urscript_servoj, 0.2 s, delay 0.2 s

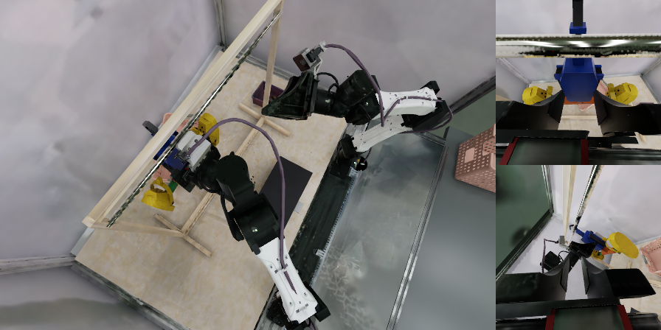R joints 37 64 73 11 8 62, 296 -74 517, 83 44 34, 47 -22 -85, 28. L joints -33 99 123 -34 -27 -4, 435 109 453, 98 -10 -15, -11 -99 0, 62. Camera 206 209 1007, 14 -27 -95, -89 -46 0
servoj([0.6413, 1.1241, 1.2768, 0.1937, 0.1437, 1.0871]) # right
rq_move(175) # right
servoj([-0.5782, 1.7222, 2.1428, -0.5972, -0.4708, -0.0753]) # left
rq_move(76) # left

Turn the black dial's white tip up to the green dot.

rq_move(174) # right
servoj([-0.5805, 1.7245, 2.1263, -0.5921, -0.4699, -0.0745]) # left
rq_move(193) # left
